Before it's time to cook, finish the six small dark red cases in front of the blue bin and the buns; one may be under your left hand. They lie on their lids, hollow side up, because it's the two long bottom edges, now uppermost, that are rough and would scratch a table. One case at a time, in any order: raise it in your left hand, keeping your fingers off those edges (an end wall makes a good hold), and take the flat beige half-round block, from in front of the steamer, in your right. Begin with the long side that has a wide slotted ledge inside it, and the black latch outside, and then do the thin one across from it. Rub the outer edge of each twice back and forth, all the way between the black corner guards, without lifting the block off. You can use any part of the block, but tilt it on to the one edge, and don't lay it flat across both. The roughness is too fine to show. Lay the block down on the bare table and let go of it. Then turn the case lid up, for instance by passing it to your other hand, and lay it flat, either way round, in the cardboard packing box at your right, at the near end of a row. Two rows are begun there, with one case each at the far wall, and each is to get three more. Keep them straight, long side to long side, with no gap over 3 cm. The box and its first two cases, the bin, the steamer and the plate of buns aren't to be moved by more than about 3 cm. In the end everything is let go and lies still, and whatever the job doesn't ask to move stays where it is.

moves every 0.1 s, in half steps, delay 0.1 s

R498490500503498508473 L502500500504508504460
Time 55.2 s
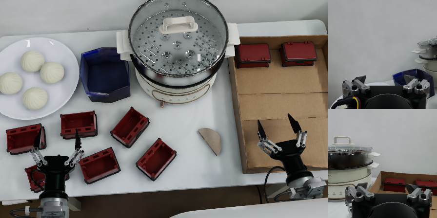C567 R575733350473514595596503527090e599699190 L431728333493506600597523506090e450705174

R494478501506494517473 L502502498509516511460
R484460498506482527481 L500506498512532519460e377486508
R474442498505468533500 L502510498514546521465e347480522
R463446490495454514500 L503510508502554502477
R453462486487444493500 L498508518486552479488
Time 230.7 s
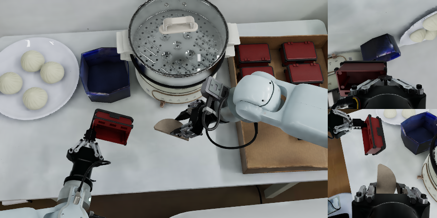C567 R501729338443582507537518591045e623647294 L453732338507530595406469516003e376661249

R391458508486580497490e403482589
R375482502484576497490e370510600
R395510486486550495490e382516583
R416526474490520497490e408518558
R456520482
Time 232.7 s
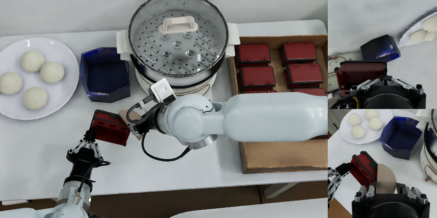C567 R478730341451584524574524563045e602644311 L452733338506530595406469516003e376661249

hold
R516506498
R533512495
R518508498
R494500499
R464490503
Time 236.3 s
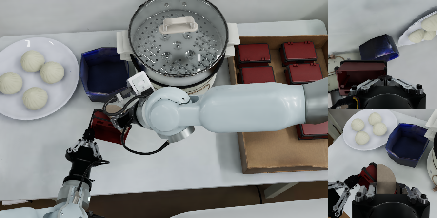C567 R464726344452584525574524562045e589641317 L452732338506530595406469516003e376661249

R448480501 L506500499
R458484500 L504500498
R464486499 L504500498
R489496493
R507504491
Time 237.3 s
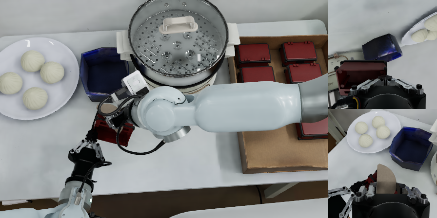C567 R465726343450583525573524564045e590642316 L454732338508530595406470517003e376662249

R570530484 L494500503
R562528486 L496500502
R555526487
R543520488
R535516489
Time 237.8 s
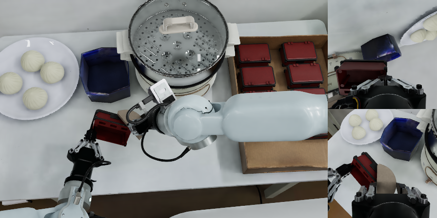C567 R479731341451583525574524563045e602641311 L453732338507530595406469516003e376662249

R530496499494498495490 L500502498496498498498
R534480505491496493490 L500506496492494495498
R529470517501494490490 L511512491475484484498
R524470520511492489490e498448504 L522526484458476472499
R519476508515486487490e493446505 L538516483455474464499e511514515
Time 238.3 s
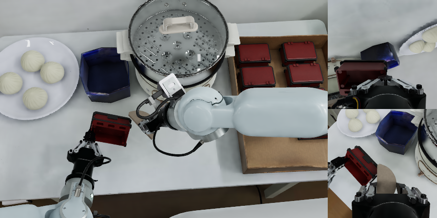C567 R486729341456587522572520566045e606637310 L453736336499546589402482509003e377662251

R516480500517482486490 L540516484451470463499e512516517
R514478497515480489490 L542516480451470463499
R516476498513478491490 L546510480453470461499
R519470508513478495490e511438489 L544508482451470463499
R521466514512476497490e513428485 L544506486451470463499
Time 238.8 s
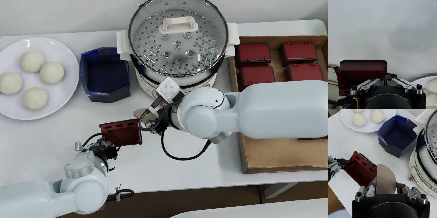C567 R490724340459588524560506580045e606627309 L461742330499582557403513480003e380665257

R520468522514470497490 L543502488453468463499
R514474521514466499490 L542502486451468465499
R512488519510460499490e509454485 L545500486451468463499
R510496517508456499490e497446490 L545498488451466463499
R511502513508446501490 L543496488449466465499
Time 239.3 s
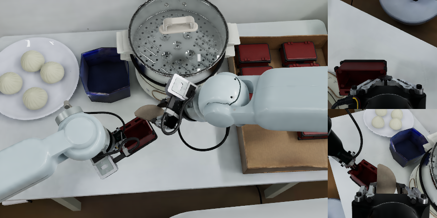C567 R492720341451586516528498596045e609616306 L472742326518597518421525444003e384667263

R508510501504440502490 L545496488449468465499
R520514496495438506490 L545494492449466463499
R523510490491436509490 L545494490447466463499e514506517
R530504497489444513490 L543492494451468465499e512504517
R527504494485448515490 L536492499455470470499
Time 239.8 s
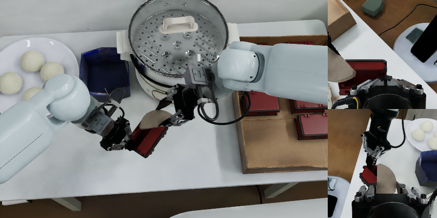C567 R495720335443580480470502595045e606614307 L483740323549586484449513415003e388670267

R514522501489468509490 L526496500470480481499
R499538506494486503490e478544520 L512502499485490491499
R492524495496494502490e491530511 L511498495495496493499e499492506
R494510499 L507502495e497490506
L503502494
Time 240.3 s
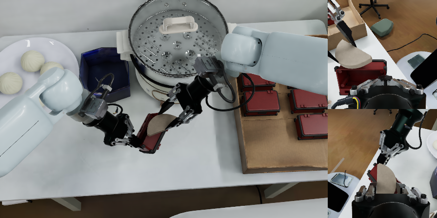C567 R497725334444576467455506589045e602620311 L486739323559578478459505409003e389671269

L507500495
L507500495
L504500496
L502502496
hold
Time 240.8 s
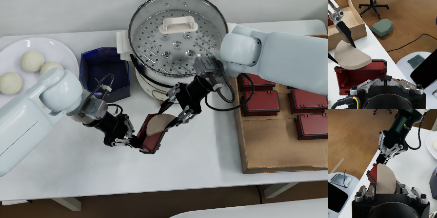C567 R497725334444576467455506589045e602620311 L486739323559578478459505409003e389671269

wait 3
R500504500
R500508500
R500510498
R498510498
R498510500
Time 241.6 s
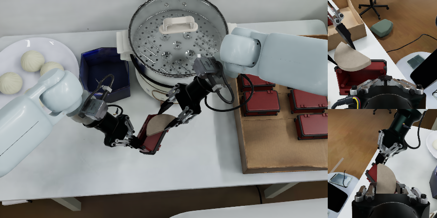C567 R497726334444576467455506589045e602621311 L486739323559578478459505409003e389671269

R498512500
R498512500
R498512500
R500500500
R500500500 L502498502
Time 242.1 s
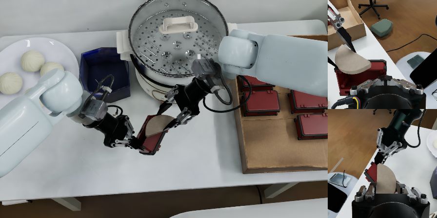C567 R496728335444576467455506589045e601622312 L486740322559578478459505409003e389671269

L502496502
L502496502
R509500513
R519502528
R511504515
R501508494 L498502496
R489506467 L498502496
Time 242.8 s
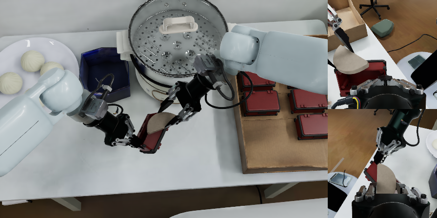C567 R497728336444576467455506589045e601622312 L486739323559578478459505409003e389671269

R483504448
R478502434
R477504429e515508493 L504498504
R479504430e515512493 L502498504
R477502429 L502498504
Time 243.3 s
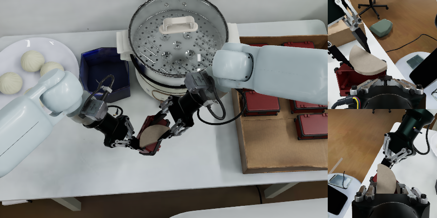C567 R491728325444577469456505590045e603622311 L486740322559578477459505409003e389671269

R480502436
R483502442
R486502455
R490502461
R500504482
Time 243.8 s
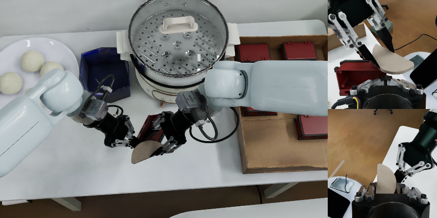C567 R487728316444577469456504590045e604623310 L486740322559578477459505409003e389671269

R506504497
R516504524
R524506542e506516499
R531508559e508518497 L496502496
R532506567 L497504494
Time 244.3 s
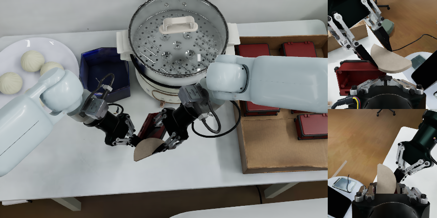C567 R490728319444575465453506588045e604624311 L487739323559578479459506409003e389671269

R533506571 L499502494
R532504569 L499502494
R527504559 L498502496
R523504552
R519504538
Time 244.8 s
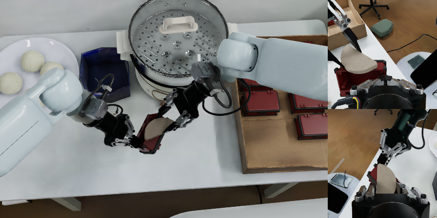C567 R496728333444576466454506589045e603625311 L486739323559578478459505409003e389671269

R513504529
R503504506e506512497
R497504492e513510495
R489504469
R481502450
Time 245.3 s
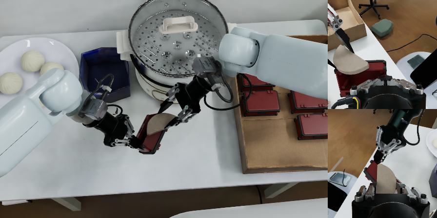C567 R496729335444576468456505590045e604627311 L486740322559578477459504409003e389671269

R474500433 L504498504
R475500429 L503496506
R478502432 L503496506
R480502434 L502498504
R482502440e511512495
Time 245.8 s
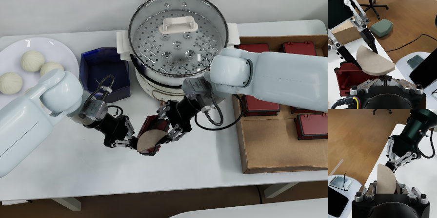C567 R490729322444576468456505590045e606627310 L486740322559578477459505409003e389671269

R483502444e509514495
R486502455
R491502463
R500504484
R508506501
